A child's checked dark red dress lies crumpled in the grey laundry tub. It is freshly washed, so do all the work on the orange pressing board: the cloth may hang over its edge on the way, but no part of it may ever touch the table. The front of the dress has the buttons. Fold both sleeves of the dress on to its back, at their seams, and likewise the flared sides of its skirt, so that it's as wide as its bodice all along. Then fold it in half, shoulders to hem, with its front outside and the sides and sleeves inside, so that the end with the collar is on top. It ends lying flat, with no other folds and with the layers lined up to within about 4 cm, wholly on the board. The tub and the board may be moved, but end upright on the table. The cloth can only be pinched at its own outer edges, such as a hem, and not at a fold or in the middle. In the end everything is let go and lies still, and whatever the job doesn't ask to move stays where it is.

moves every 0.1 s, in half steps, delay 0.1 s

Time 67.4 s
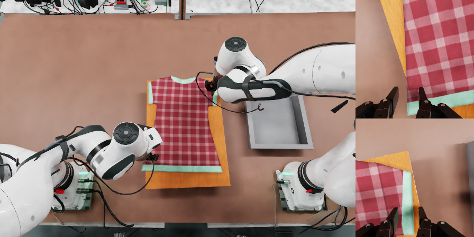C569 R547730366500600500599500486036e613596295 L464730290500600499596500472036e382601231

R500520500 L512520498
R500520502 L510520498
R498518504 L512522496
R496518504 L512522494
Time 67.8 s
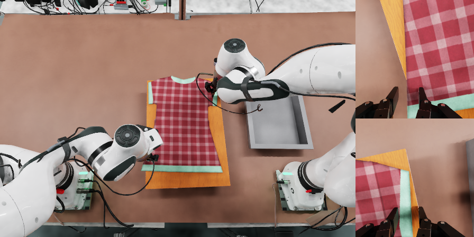C569 R547732366501600499599499486036e612596295 L464732291499600501596501472036e383601231

R496518504 L512522492e522490522
R496520504 L512522492e522490522
R496520504 L512522492
R496520504 L512522492
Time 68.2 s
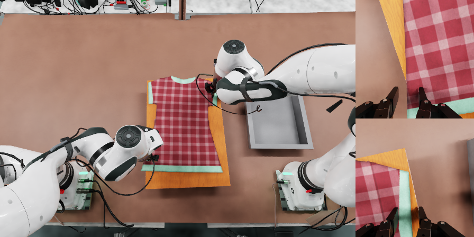C569 R547734366501600499599498486036e611597296 L464734291499600502596502472036e385601232

R500500500500500500500 L500500500500500500500
hold
hold
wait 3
R500498504502498502464 L504498494498502500464
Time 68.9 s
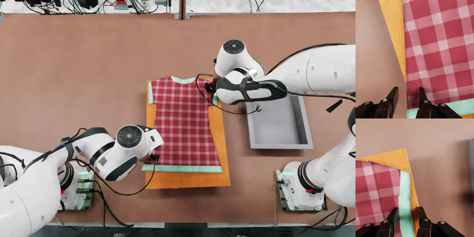C569 R547734366501600499599499486036e611597296 L464734291499600502596502473036e386601232

R498494508502498502464 L508494490496502498464
R498494508502498502466 L508494490496502498465
R502498506502496502483 L504498490496502498483
R502498504502496502488 L502498490496502500488
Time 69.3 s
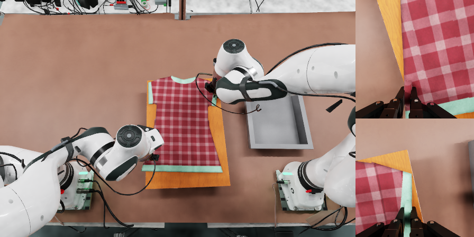C569 R546733366501600499599499486012e611597296 L465733291499600502596501473012e385601232

R502498504502496502488 L502500490496502500488
R500484504500498502488 L506486490496502500488
R496468504 L510470490
R490452504496498502490 L516454492
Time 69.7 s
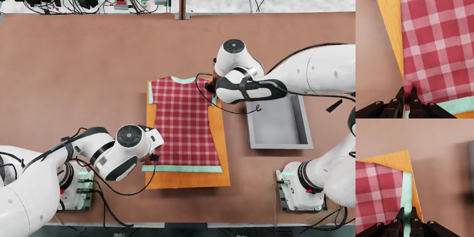C569 R546733367501600499599499486012e611597296 L465733291500600500596501473012e385601232

R486438502494498502490 L520442496
R478432500492498502490 L524438502
R472430498492498502490 L526438508508502502490
R466438498492498502490 L532444512510502504490
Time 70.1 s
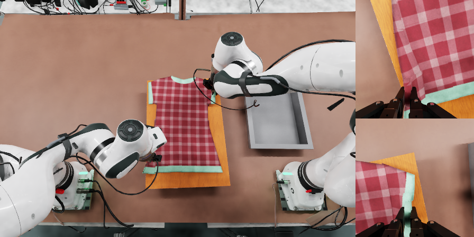C569 R543727367501600497599499486012e612596295 L469726288502600495596497473012e383600233

R460446498492498500490 L534450512512502506490
R456462500492498496490 L538462514510500510490
R452476502492500494490 L542472516510500514490
R448496506492500486490 L544488518510500520490
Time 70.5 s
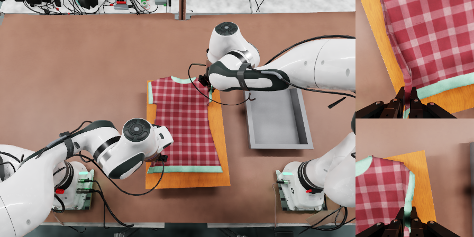C569 R538719367502600493599498488012e611597295 L475720287501600497596498472012e384601232

R444514508490502480490 L548502516508500526490
R448526512490500472490 L546512510504500532490
R452532516492498466490 L546516506500500536490
R460536520494496460490 L542516504498500538490
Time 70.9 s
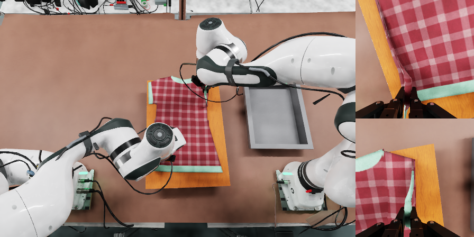C569 R531718365509599486599489489012e605601299 L480721289489599502595512472012e394603232

R468536524496496456490 L540514504498500540490
R472536526498494452490 L536512504498500542490
R476536528498494450490 L532514506502500546490
R480526528500496462490 L524508514506502534490
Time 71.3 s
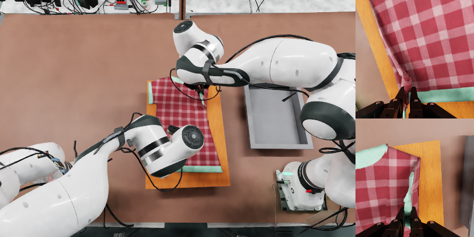C569 R527723364529594481595469494012e593611305 L484724287469595499591529472012e410606237

R484518528504498476490 L518506522510502522490
R492508530508498488490 L512504526512504512490
R498504526508500494490 L508502522512504508490
R504504520508500494490 L508498520510504506490
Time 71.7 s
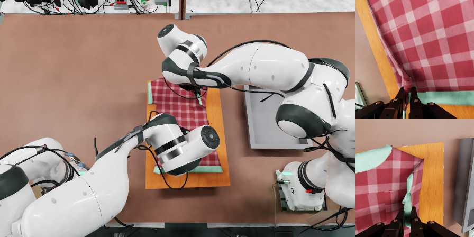C569 R524725365539590479591459496012e585621309 L486726287460591497588538472012e418610239

R506504518508500494490 L508496520510504504490
R506504516506500494490 L508498520508502504490
R502504510 L506498516506502502490
R500502506 L504500510
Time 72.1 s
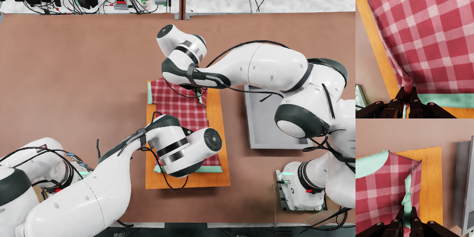C569 R525725367541589481590457495012e584622309 L487725288458591501587540472012e419612238

L502500506
hold
hold
hold
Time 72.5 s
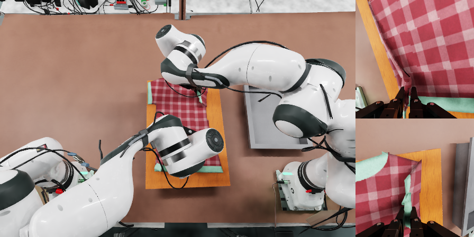C569 R525725368542589482590457495012e584622310 L487726289458590503587542473012e420613238

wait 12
L496500500498498502490e502508492
L490504502e512534464
L488506504498496504490e520570428
L496506504e526610394
